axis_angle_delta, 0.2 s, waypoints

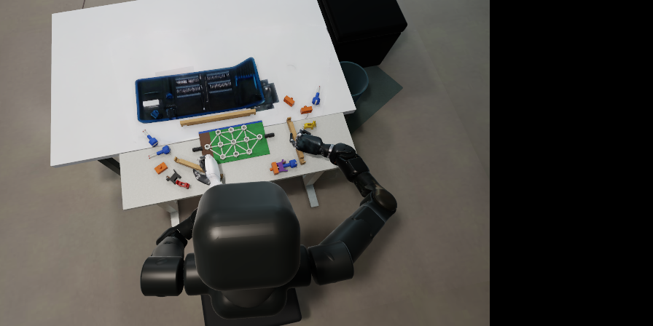R 500 -250 45, 74 17 -65, -17 98 7, 37, tips -33 85 168, -36 143 179, -33 94 115, -52 95 113, -70 99 108. L 392 169 50, 40 77 -49, 90 -44 3, 36, tips 3 88 165, 5 145 178, 14 99 112, 32 102 111, 50 107 111. Camera 25 -5 1151, 31 -2 -95, -8 -100 -1

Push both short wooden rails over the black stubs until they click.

right position: 0.1 0.3 0.1; rotation: 0.47 -0.75 0.46 0.8; gripper: 4.3; thumb: 0.0 0.0 0.0; index: 0.0 0.0 0.0
left position: -0.1 -0.3 -0.2; rotation: -0.88 0.40 0.24 0.8; gripper: 4.3; index: 0.0 0.0 0.0
